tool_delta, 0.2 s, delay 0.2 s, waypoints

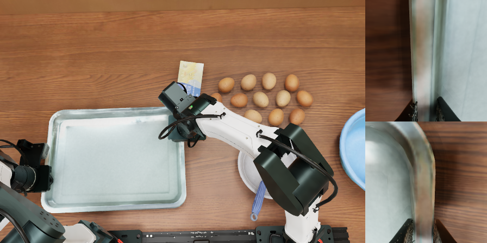R -13 866 268, -20 98 8, 98 20 3, 14. L -390 873 135, 8 99 9, 100 -9 3, 17. Camera 898, -1 94 34, 100 1 0

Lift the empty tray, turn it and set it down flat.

R491495508500499501486 L497493501504498500486
